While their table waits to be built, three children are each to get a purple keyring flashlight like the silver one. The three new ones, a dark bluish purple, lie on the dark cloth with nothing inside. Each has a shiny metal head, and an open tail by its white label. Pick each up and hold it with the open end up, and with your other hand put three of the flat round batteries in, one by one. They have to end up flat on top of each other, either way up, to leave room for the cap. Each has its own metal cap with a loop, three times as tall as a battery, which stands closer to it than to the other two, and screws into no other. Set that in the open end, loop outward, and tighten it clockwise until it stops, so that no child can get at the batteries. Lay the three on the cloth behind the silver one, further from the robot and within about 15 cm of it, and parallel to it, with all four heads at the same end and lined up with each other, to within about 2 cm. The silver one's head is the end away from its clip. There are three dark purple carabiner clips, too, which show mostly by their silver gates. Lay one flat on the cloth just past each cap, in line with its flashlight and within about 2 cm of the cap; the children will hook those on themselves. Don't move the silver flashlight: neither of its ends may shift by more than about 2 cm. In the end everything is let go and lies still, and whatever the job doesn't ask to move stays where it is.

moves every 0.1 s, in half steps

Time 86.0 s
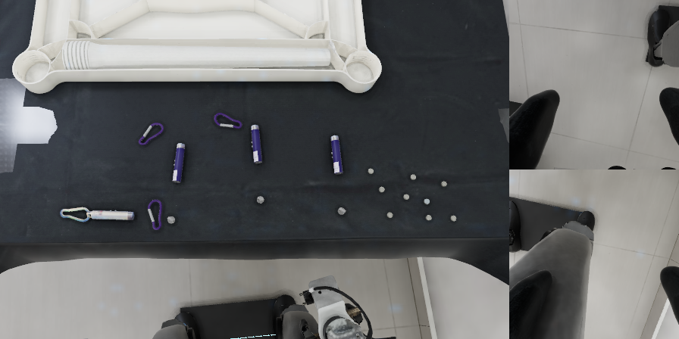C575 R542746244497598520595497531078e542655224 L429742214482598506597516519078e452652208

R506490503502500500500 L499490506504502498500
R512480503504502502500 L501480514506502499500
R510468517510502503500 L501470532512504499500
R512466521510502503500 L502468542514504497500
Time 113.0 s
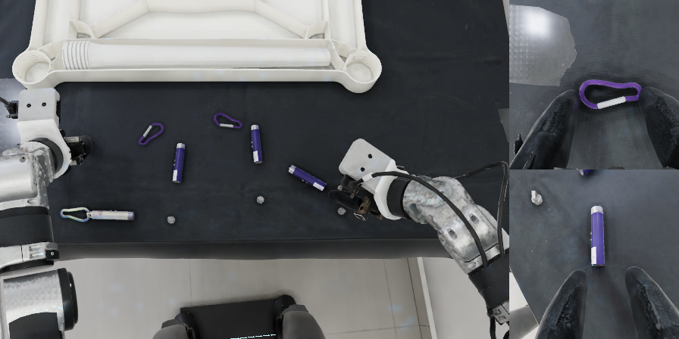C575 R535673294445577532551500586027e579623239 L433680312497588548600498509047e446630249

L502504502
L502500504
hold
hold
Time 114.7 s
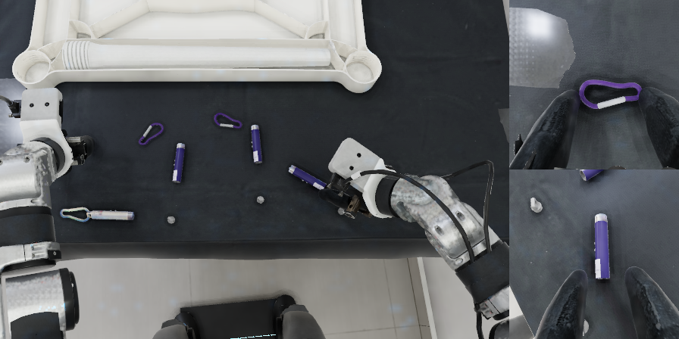C575 R532675295444577532551501586027e577625240 L433680312496587548600500508047e446630249

R491516505
R492514503
R492514503
R492512503
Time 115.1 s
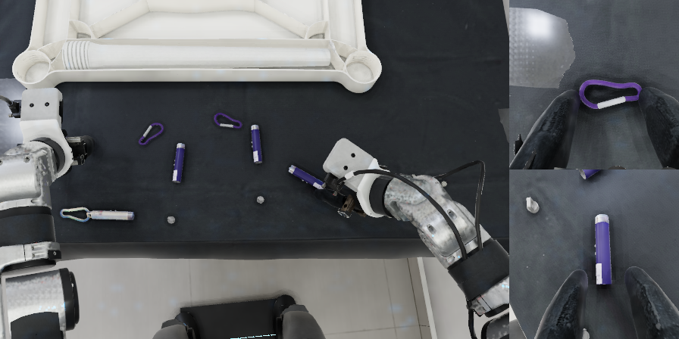C575 R531678295445577532552501586027e575627241 L433680312496587548600500508047e446630249

R492512503
R493510505
R494510503
R494508503
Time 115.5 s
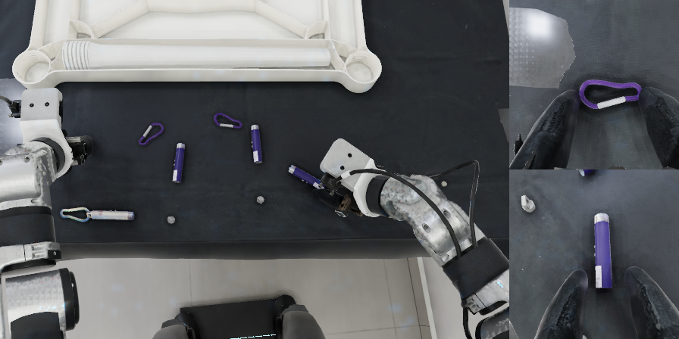C575 R530679295445577532552501586027e575628241 L433680312496587548600500508047e446630249

R494508503
R494508503
R494508503
R494506501
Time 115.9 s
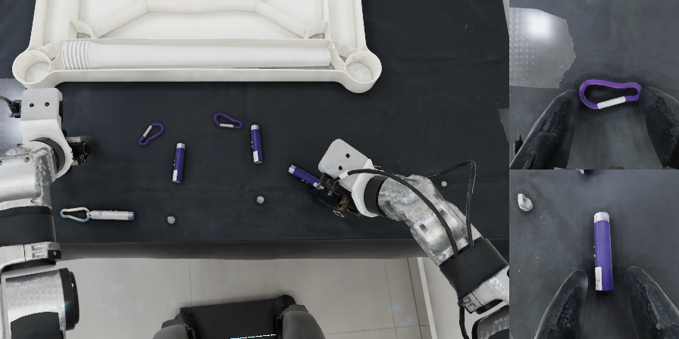C575 R530680296445577532552501585027e574629242 L433680312496587548600500508047e446630249

R494506501
R494504501
R494506501
R494506501
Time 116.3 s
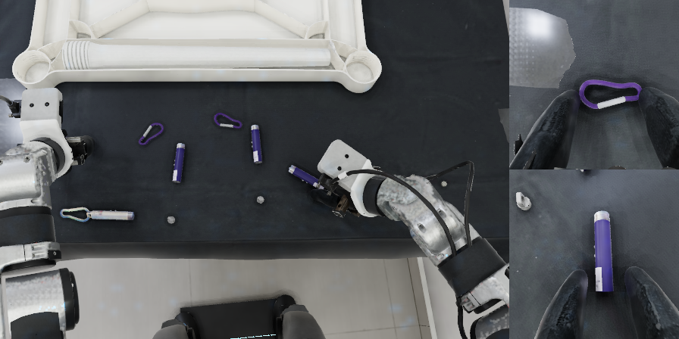C575 R530681296445577532552501585027e574629242 L433680312496587548600500508047e446630249

R494506503
R494506503
R494508503
R492508501
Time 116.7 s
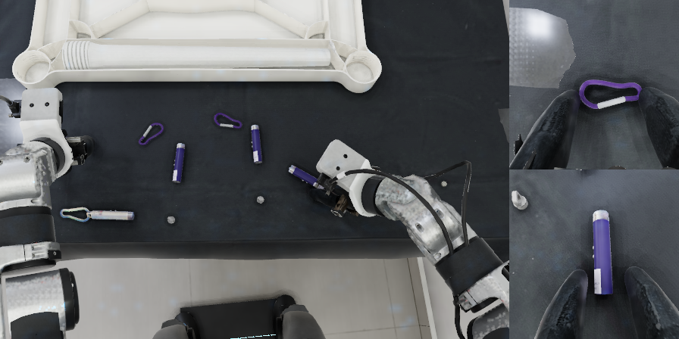C575 R529682296445577533552501585027e573630242 L433680312496587548600500508047e446630249

R494506501
R494506499
R496506500
R496506498
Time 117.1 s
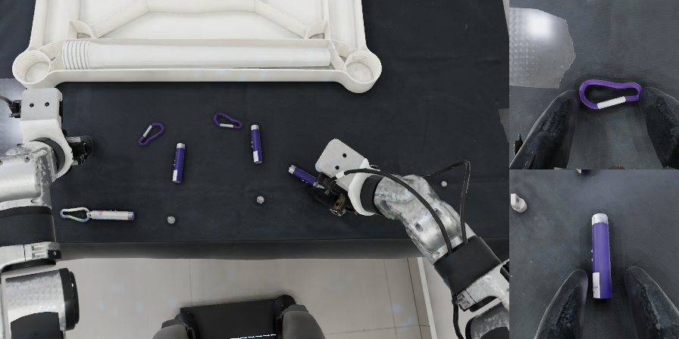C575 R529682297445577533552500586027e573630242 L433680312496587548600500508047e446630249

R496504498
R496504498
R498504496
R498504496
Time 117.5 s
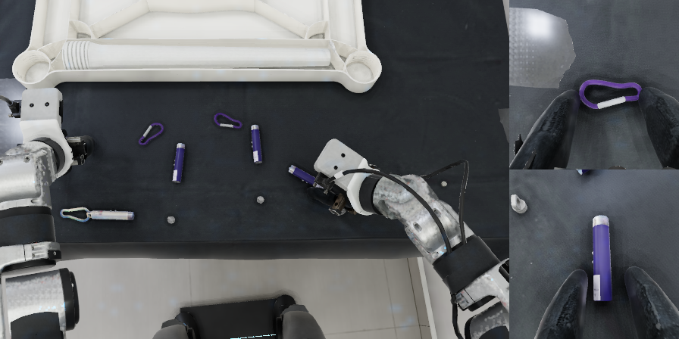C575 R528682297445577533551500586027e573630242 L433680312496587548600500508047e446630249

R500504498
R500504496
R500504496
R500504498
R500504498
R500504498
R500504498
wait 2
R500502498498500500482
R500502498498500500482
R502504498498500500489
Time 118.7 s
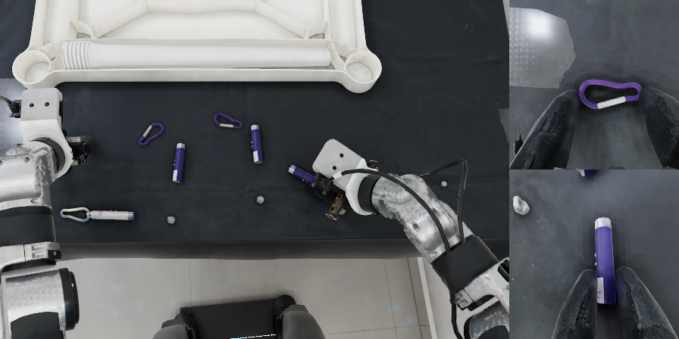C575 R528682297444576533551500586013e573630243 L433680312496587548600500508047e446630249

R504502498
R504502498
R502502498
R502502498500502498487
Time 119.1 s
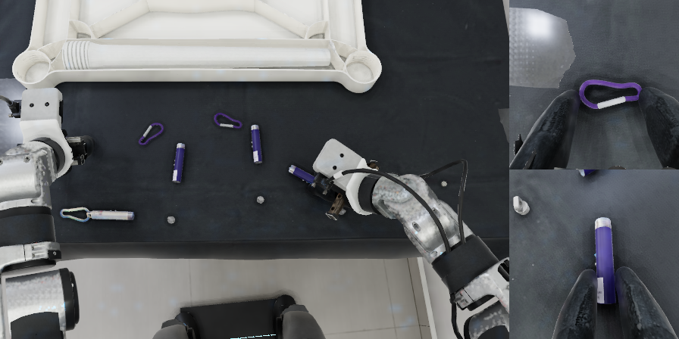C575 R528682297444576533550500586013e573630243 L433680312496587548600500508047e446630249

hold
hold
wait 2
R502496498
R502490498
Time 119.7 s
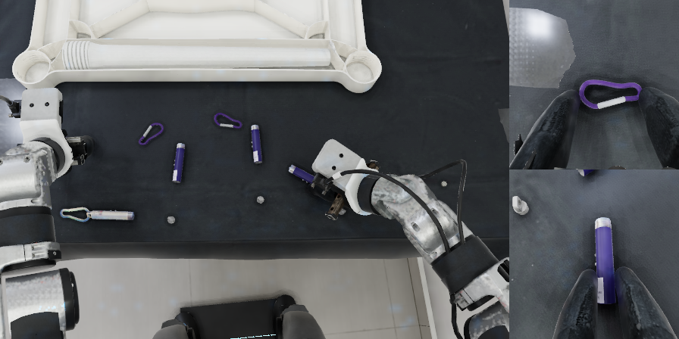C575 R528682297445577533551499586013e573630242 L433680312496587548600500508047e446630249

R502478498
R502468500
R498458504
R491458511505498507490
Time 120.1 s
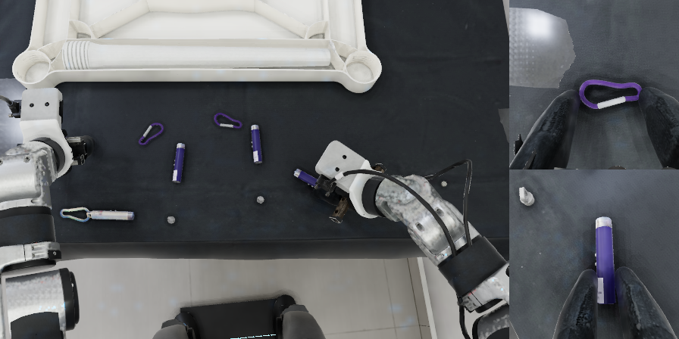C575 R530680295448580530551501586013e574628242 L433680312496587548600500508047e446630249

R491466513507498507490
R491474515507498507490
R493476515508498505490
R493478513508498505490
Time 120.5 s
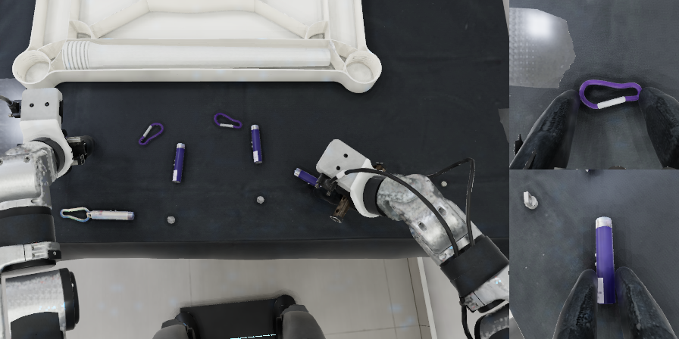C575 R530679295447579530551501586013e574627242 L433680312496587548600500508047e446630249

R493478515508500505490
R493480511508500505490
R493486507
R495492506
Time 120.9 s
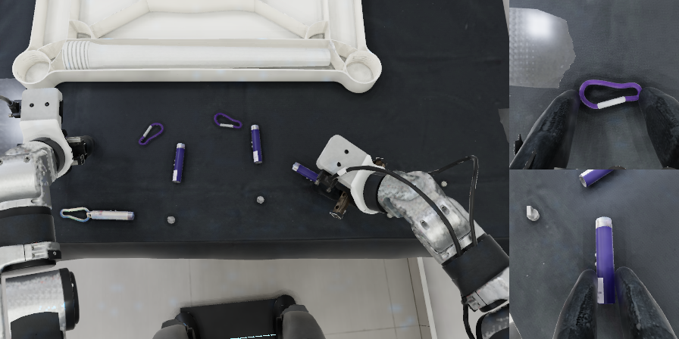C575 R529677296445577532551500586013e575627242 L433680312496587548600500508047e446630249

hold
hold
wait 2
R498500496500484500490
R495498491498470500490
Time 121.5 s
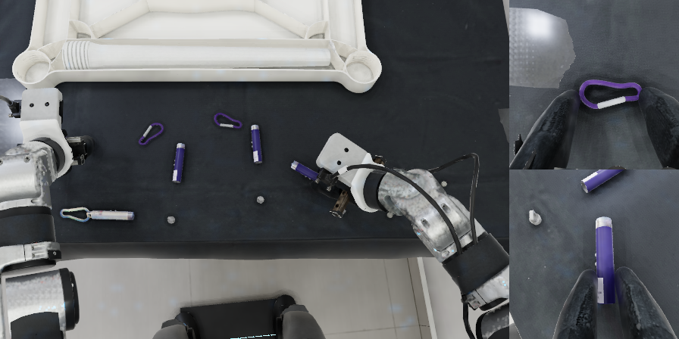C575 R528675296443576530547500588013e574627243 L433680312496587548600500508047e446630249

R493498487498458498490
R498504484498456496490
R500504482498456496490
R500504482498456498490
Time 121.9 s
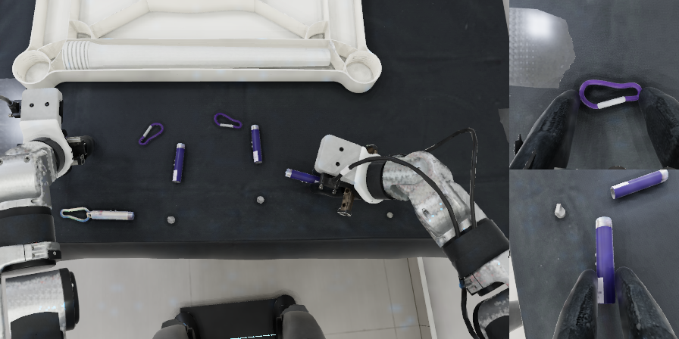C575 R526674295437576515524500597013e573625246 L433680312496587548600500508047e446630249

R496506484498456498490
R496506484498456498490
R496508484498456496490
R498508482498456496490
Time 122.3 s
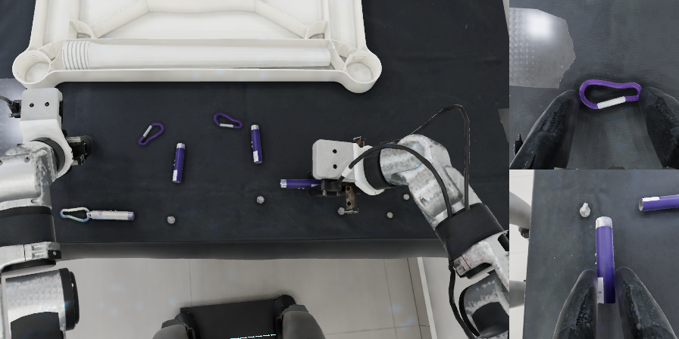C575 R525674293435576499498500600013e570626250 L433680312496587548600500508047e446630249

R499514486498468498490
R503518488498480498490
R505518492498488498490
R503514494498490498490
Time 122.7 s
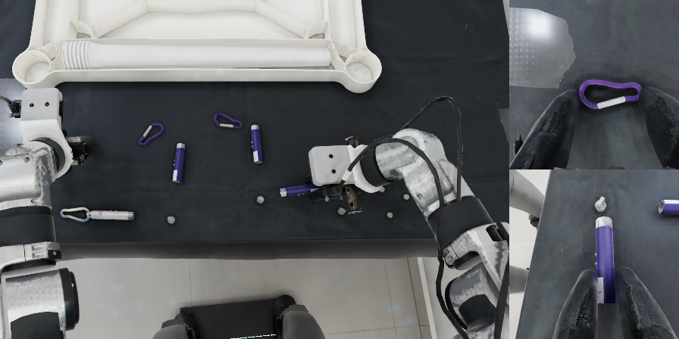C575 R525676291436576491486500599013e567627252 L433680312496587548600500508047e446630249

R503510494498492498490
R502510496498494498490
R500510496
R500512496
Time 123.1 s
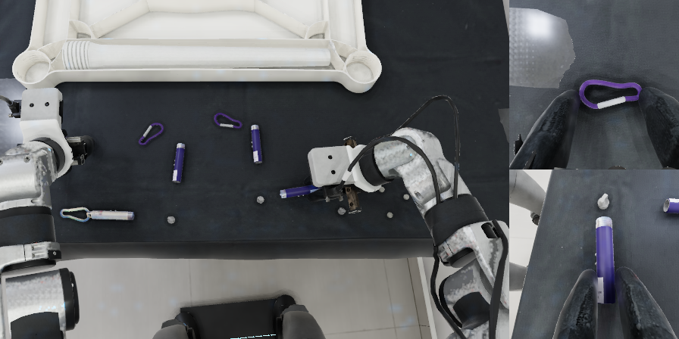C575 R525677291436576489483500599013e566627253 L433680312496587548600500508047e446630249

R500510496
R500510496
R500512496
R502512496
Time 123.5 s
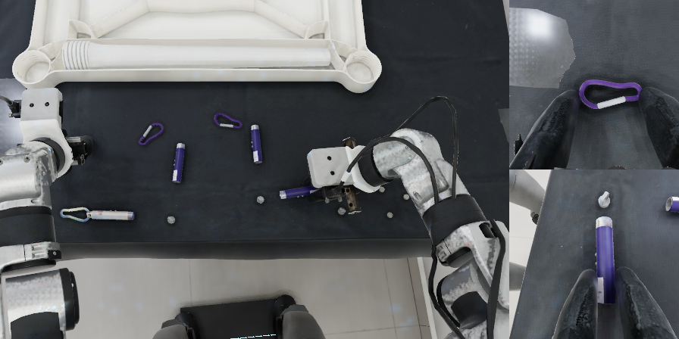C575 R525678291436576489483500599013e565628253 L433680312496587548600500508047e446630249

R502512496
R502510496
R501512494
R501512494
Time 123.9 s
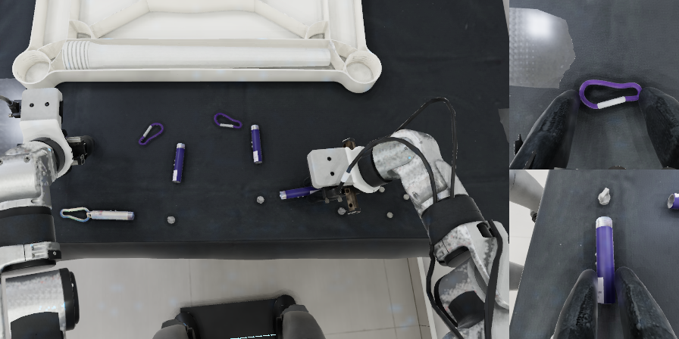C575 R525679291436576489483500598013e565628253 L433680312496587548600500508047e446630249

R500512496
R501512494
R503510494
R502508496
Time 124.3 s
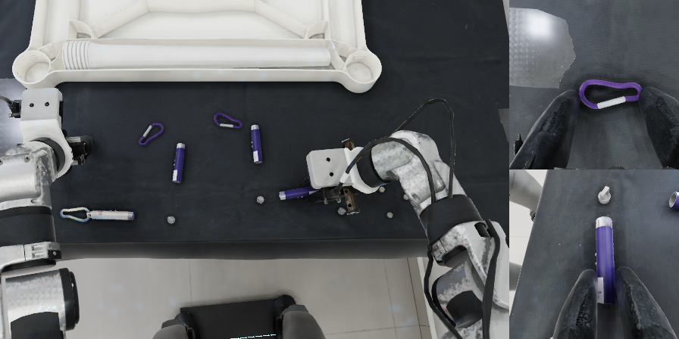C575 R525680291436576489483500598013e564628253 L433680312496587548600500508047e446630249

R503508494
R503508494
R500504496
hold
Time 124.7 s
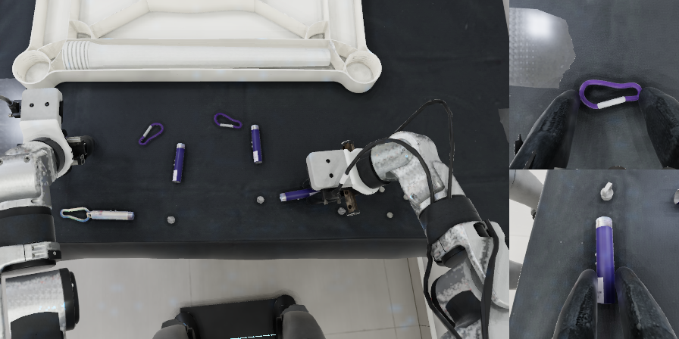C575 R525680291437577488482501598013e564629253 L433680312496587548600500508047e446630249

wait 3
R500504500 L500504500
R500508500 L500506500
R500510500 L500510500
R500510500 L500512498
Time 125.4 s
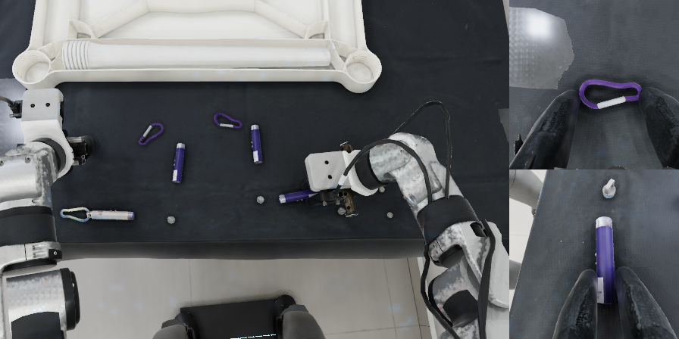C575 R525682290437577488482501598013e564629253 L433681312496587549600500508047e446630249

R502506500 L498510500
L498506500
R502502500500502498514 L496504498498500500514
R502502500500502498510 L498504496498500500507
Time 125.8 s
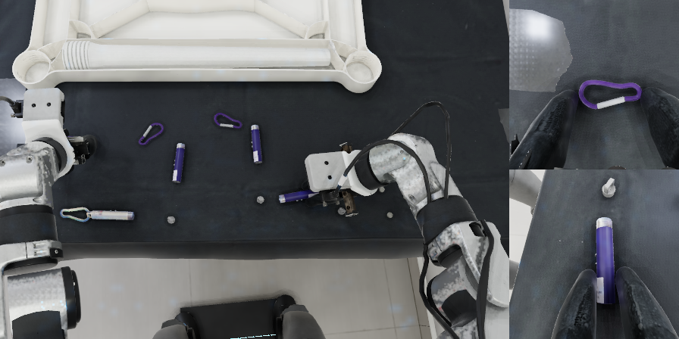C575 R525682291437577488482501598018e563629254 L433681313497587549600499508053e447630249

R502502500500502498507 L498504496
L496504496
L496504496
L496504496
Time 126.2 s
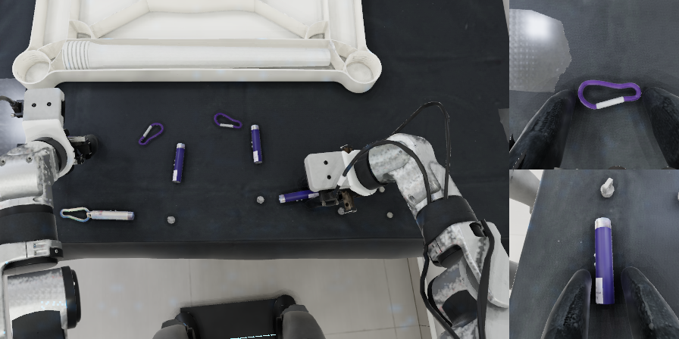C575 R525682291437577489482500598022e564629253 L433681313497587549600499508054e447630249

L496504496
L498504496
L498504496
R500490498 L498492496
R500478498 L500480496
R498468500 L502468498
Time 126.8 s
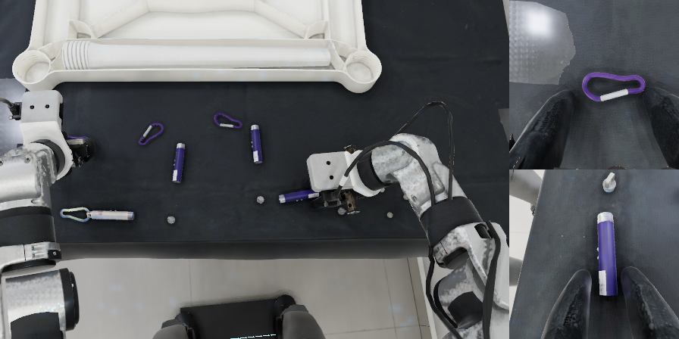C575 R526681290439578489483501599022e565628253 L433681311496588547600500508054e446630249

R492464503 L505464507
R487466505501504506500 L515468509502494498500
R485466509503508506500 L525472508502488498500
R483466510503512506500 L535470511504484498500
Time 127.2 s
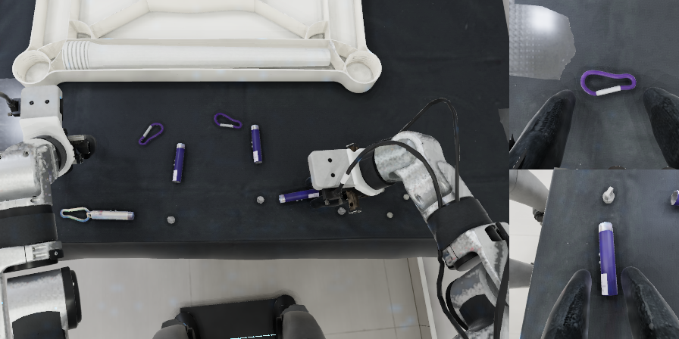C575 R526677290439578490486502599022e567626252 L434677311493589546599501512054e447631249

R485474511502512504500 L531472511506486497500
R485478511502514504500 L529478509504484496500
R485484511504518504500 L529480509504482498500
R485484513504520504500 L537484510504480498500
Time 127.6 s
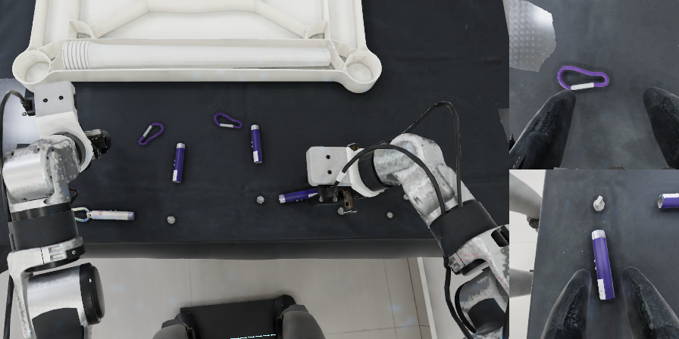C575 R525676291438579495495502600022e569625251 L440676311490589545598500522054e453633250

R483484512504520504500 L533480511506480501500
R485484513504518504500 L523480510506482501500
R485484511504518504500 L523484508504482500500
R485484513504520504500 L527486509504480500500
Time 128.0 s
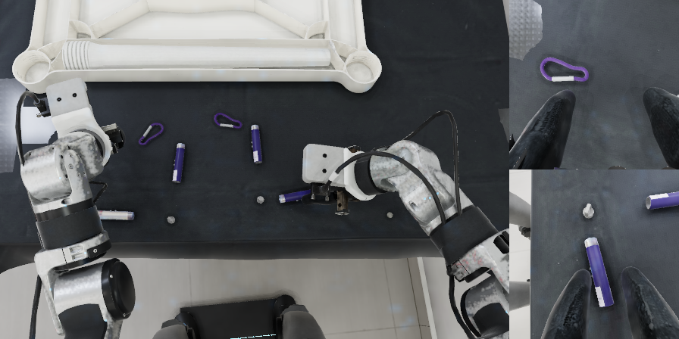C575 R523675292438579503506501600022e570625249 L445675312485589544594500533054e460634251

R485484513504522504500 L533488509504480500500
R485484513504522504500 L531486509504478500500
R487484513504518504500 L523484510506482503500
R487484513504518504505 L527488511506484503504
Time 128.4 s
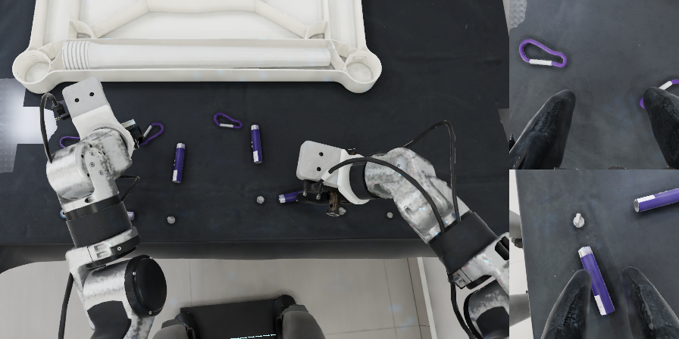C575 R522675293439579510518501598023e571626248 L451675312480589541590500544054e469634252

R487486513504518504505 L525490510506482503500
R485484513504520504500 L535490511506480503500
R485484513504520504500 L533492511504480502500
R485484511504518504500 L529494509504484502500
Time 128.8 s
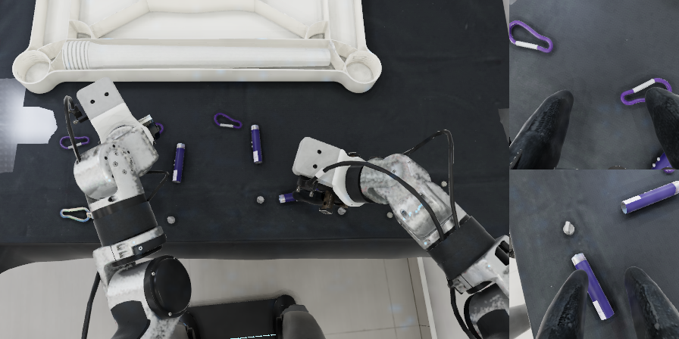C575 R521674294441579518530500595026e571626248 L456675312475589539584500554057e475633252

R483486510503518506500 L529496509504484502500
R483486512503520506500 L533498511504484502500
R481484512504522504500 L537498514504482500500
R481484512504524504500 L537500512504482502500
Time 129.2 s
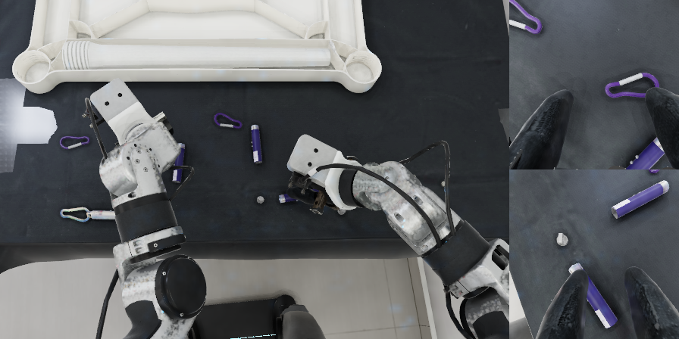C575 R519674295444579526542500591026e571628247 L460677312470589535577501564057e479632252

R485486509502516504500 L529496511504488502500
R485486511502516504500 L515504513504494502500
R485486513504520504500 L504510516
R481486512504524504500 L504516518
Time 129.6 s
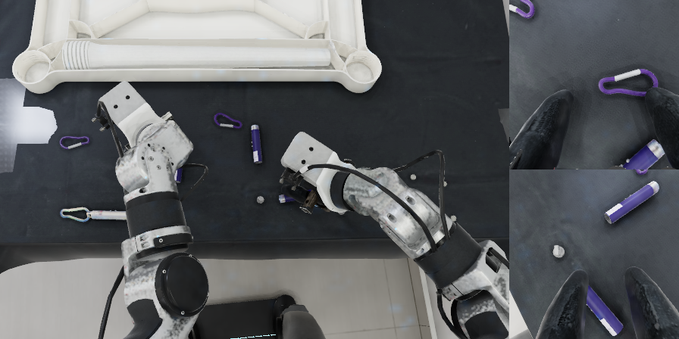C575 R518674296447579532552500585026e569630247 L461680312467589533573502568057e479631253

R485486511504522504500 L508514519
R483486514504530504500 L508504517
R480486516504540504500 L511496513
R476486516504546504500 L511494507
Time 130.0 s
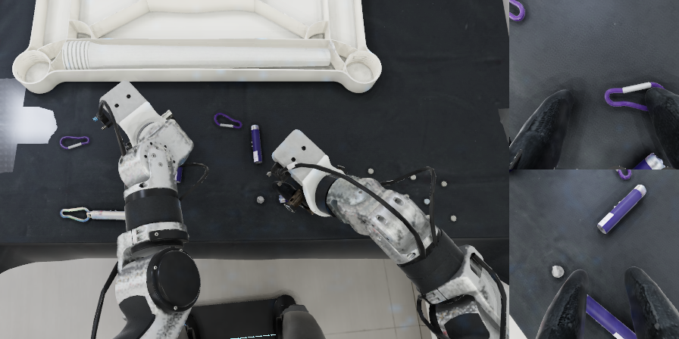C575 R515674297454578542568500574026e565636246 L461681314467588534573501568057e478630254

R482486516504546502500 L510494505
R489486513504530502500 L512494505
R493488513504528500500 L510494505
R493490513504530500500 L510496505
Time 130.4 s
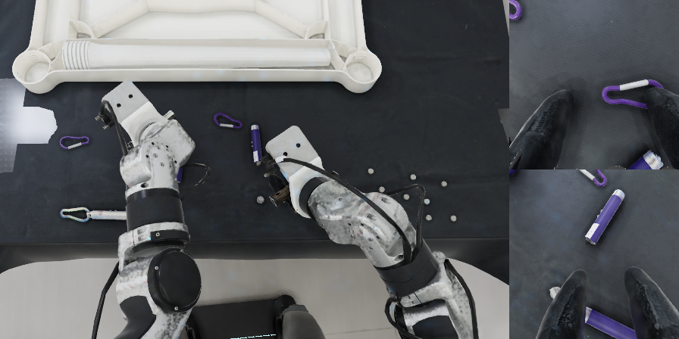C575 R513674299465578552582499558026e557643245 L462681314467588534574501568057e478630254

R483492508502530504500 L506496505
R489492511502528502500 L502496504
R489494511502526502500e468512497 L500496504
R489496509502526502500e474508498 L500496502
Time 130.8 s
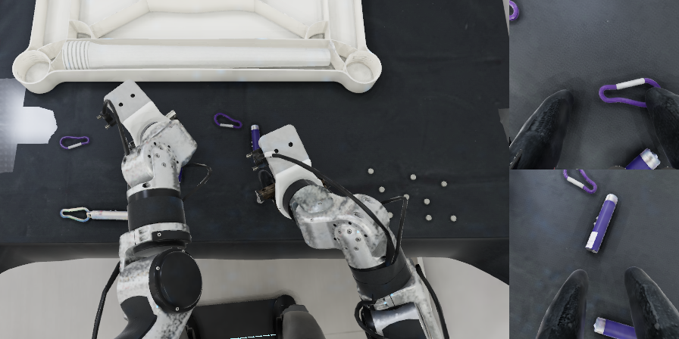C575 R512674300475578557591498542026e549647244 L462681314467588535574501567057e478630254

R487494507502522504500
R480494504502518504500
R481494506502516504500
R485494507504516504500
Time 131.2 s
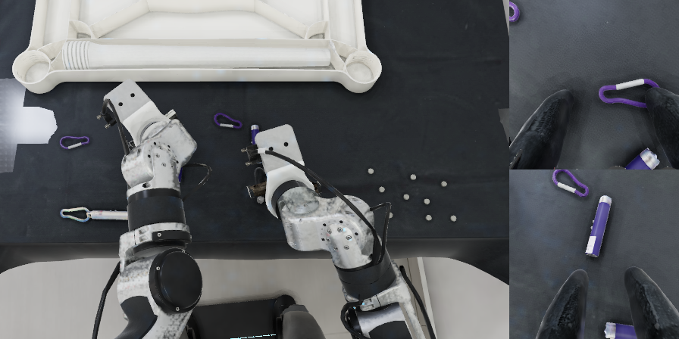C575 R511674301481578559594498533026e545648243 L462681315467588535574501567057e478630254

R487494507504516502500
R487492507504514502500
R489494507502514502500e492500503
R491494507504510502500e498498504
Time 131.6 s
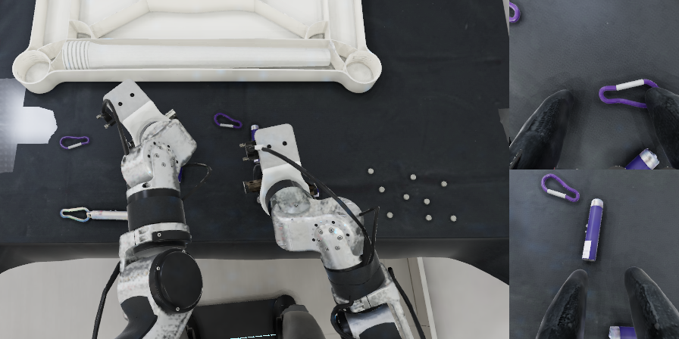C575 R511674302488578561597497522026e542649242 L462681315467588535574501567057e478630254

R484494504504508504500
R478492502504508504500
R480494502502510504500
R482494502502510504500
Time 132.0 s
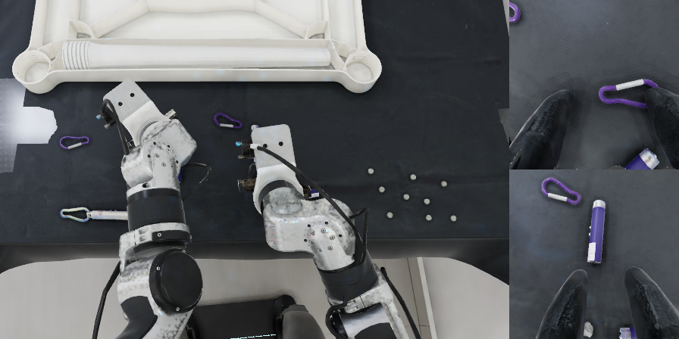C575 R509675302490578562598499517026e540649242 L462681315467588535574501567057e478630254

R485494505502510502500
R485492507504512502500
R485492507504512502500
R485490507504512502500
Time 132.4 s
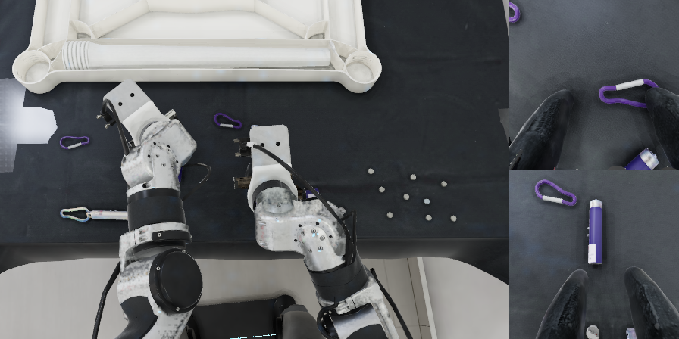C575 R509675302495578562600498510026e538650242 L462681315467588535574501567057e478630254

R485490505504506502500
R485490505
R487488505
R487488505
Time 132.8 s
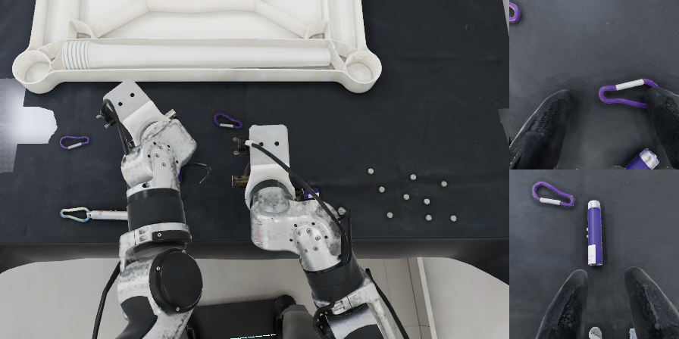C575 R509675302497578562600498507026e536650242 L462681315467588535574501567057e478630254

R488488503
R490492503
R492494501
R494496501
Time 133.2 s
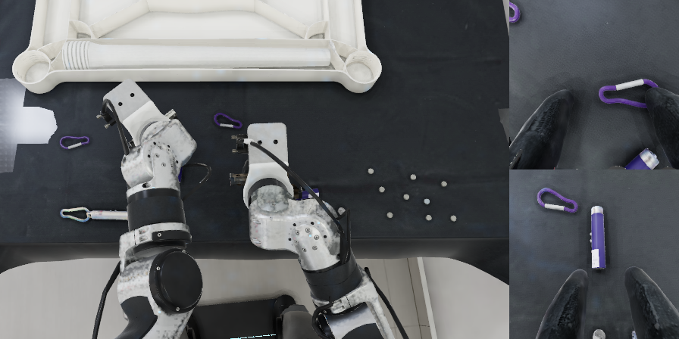C575 R508674303496578563600499507026e536649242 L462681315467588535574501567057e478630254

R496498500
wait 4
R499506508 L502496502
R497514514500498500500 L502492502
R496520516 L502490502
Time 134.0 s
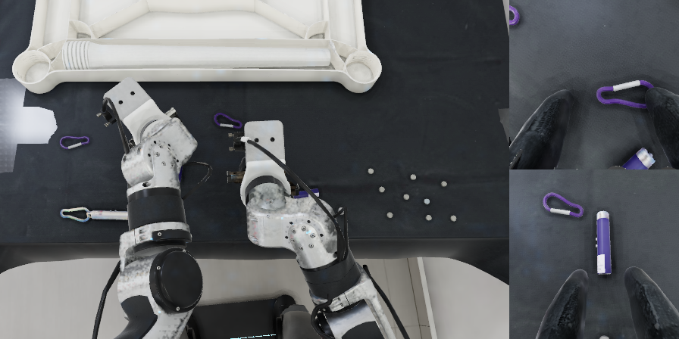C575 R507675304495577564600500508026e536649243 L462680315467588536574501567057e478630254

R500522516 L502492500
R501520514498498500500 L502490500
R503518514 L502492500
R505514511 L500494500
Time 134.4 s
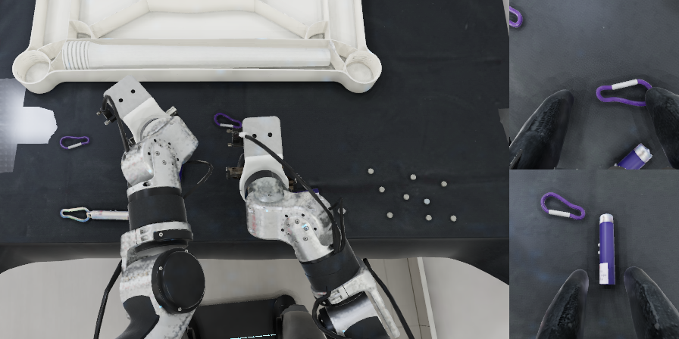C575 R506677307494577563599500510026e537648244 L462679315467587535575501567057e479630254

R503512508 L504496504
R503514506 L509498507500502498500
R505514507 L513500507
R505514507 L512504505500504498500
